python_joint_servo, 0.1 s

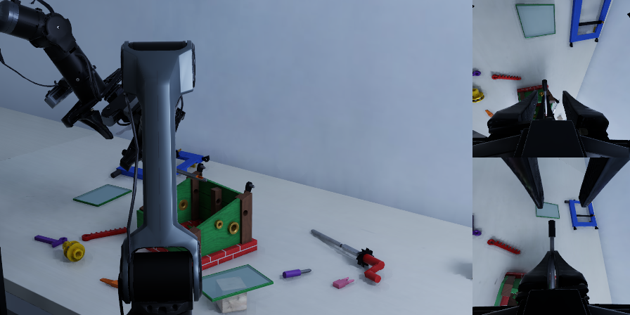R joints 46 120 -90 22 27 -70, 369 106 137, 34 55 -76, 91 0 41, 8. L joints -12 88 -61 -18 40 -87, 358 184 192, 44 -27 -86, 89 0 46, 48. Camera -577 -894 577, 73 61 -31, 64 -77 0
right.servo_j([0.800, 2.098, -1.563, 0.379, 0.479, -1.216])
right.gripper.move(0.008)
left.servo_j([-0.215, 1.544, -1.070, -0.312, 0.705, -1.510])
left.gripper.move(0.048)

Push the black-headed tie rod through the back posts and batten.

right.servo_j([0.801, 2.093, -1.578, 0.373, 0.463, -1.210])
right.gripper.move(0.000)
left.servo_j([-0.214, 1.561, -1.074, -0.318, 0.719, -1.520])
left.gripper.move(0.049)
